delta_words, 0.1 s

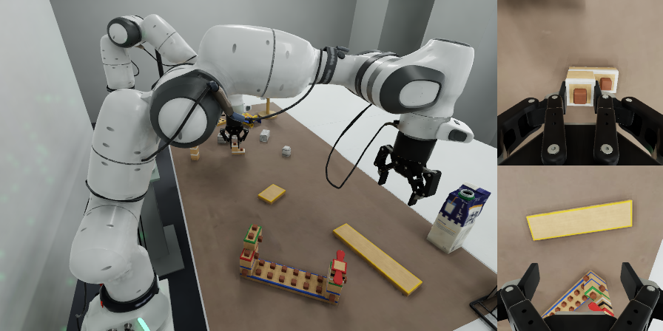R 363 411 524, -1 100 0, 39 0 -92, 87. L -69 605 1154, 0 100 0, 100 0 1, 32. Camera 647, 0 53 85, 100 0 0

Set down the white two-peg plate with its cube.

R right 0 open 1 L up 3 near 1 tipaway 0 close 32
